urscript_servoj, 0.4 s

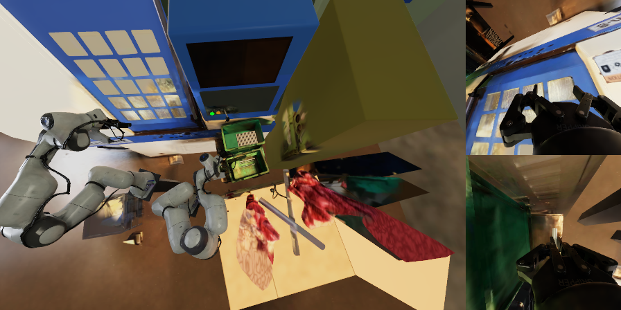R joints 52 -58 -96 -164 -98 105 8, 250 -409 18, -13 -34 -93, -49 84 -24, 12. L joints 3 -62 9 -161 5 127 4, 348 274 373, 46 0 -89, -2 100 -1, 88. Camera 173 -532 1161, 23 7 -97, 30 -95 0
servoj([0.9001, -1.0048, -1.6749, -2.8548, -1.7107, 1.8348, 0.1420]) # right
rq_move(221) # right
servoj([0.0444, -1.0868, 0.1560, -2.8170, 0.0947, 2.2174, 0.0753]) # left
rq_move(0) # left

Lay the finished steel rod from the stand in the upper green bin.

servoj([0.9203, -1.0023, -1.6809, -2.8471, -1.7072, 1.8264, 0.1549]) # right
rq_move(254) # right
